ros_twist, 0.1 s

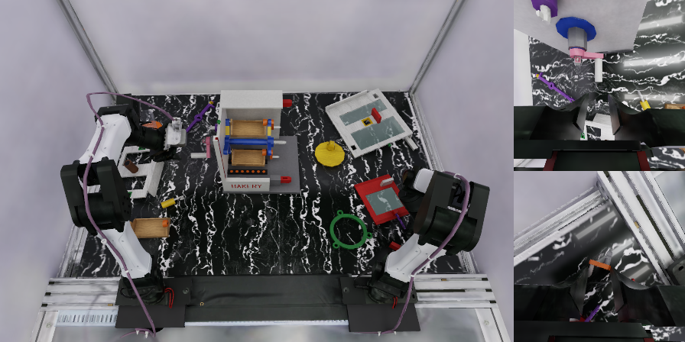R 144 -473 21, -45 -58 -68, -83 55 8, 41. L 383 258 146, 18 -72 -67, -96 2 -27, 39. Camera -183 11 959, 52 1 -86, 0 -100 -1

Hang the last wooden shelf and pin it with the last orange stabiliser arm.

right_twist: {linear: {x: -0.026, y: 0.014, z: 0.105}, angular: {x: 0.15, y: 0.16, z: 0.14}}
right_gripper: {position: 0.000}
left_twist: {linear: {x: 0.000, y: 0.000, z: 0.000}, angular: {x: 0.00, y: 0.00, z: 0.00}}
left_gripper: {position: 0.038}
